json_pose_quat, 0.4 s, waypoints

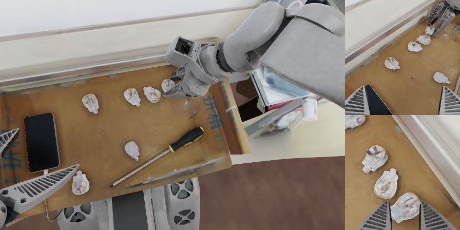R 642 -168 35, 15 31 -94, 89 -46 -1, 47. L 492 125 174, 47 -39 -79, -65 -76 0, 119. Camera 444 -53 588, 20 -19 -96, -18 -97 15
{"right": {"position": [0.642, -0.168, 0.035], "rotation": [0.093, -0.843, -0.509, -0.147], "gripper": 0.047}, "left": {"position": [0.492, 0.125, 0.174], "rotation": [0.109, 0.888, -0.326, 0.306], "gripper": 0.119}}

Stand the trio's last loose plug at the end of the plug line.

{"right": {"position": [0.641, -0.169, 0.025], "rotation": [0.092, -0.841, -0.513, -0.145], "gripper": 0.045}, "left": {"rotation": [0.109, 0.888, -0.325, 0.306]}}
